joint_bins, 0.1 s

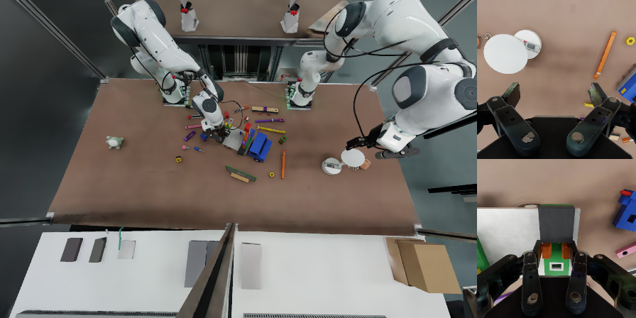R joints 37 19 9 -121 4 140 68, 387 -95 110, -8 7 -99, -42 -91 -3, 40. L joints 2 11 0 -81 1 90 -6, 607 546 436, -4 3 -100, 12 -99 -4, 84. Camera 877 25 1053, -31 0 -95, -2 100 0

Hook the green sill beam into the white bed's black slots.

128 129 128 128 128 129 128 0 128 128 128 128 128 128 128 255
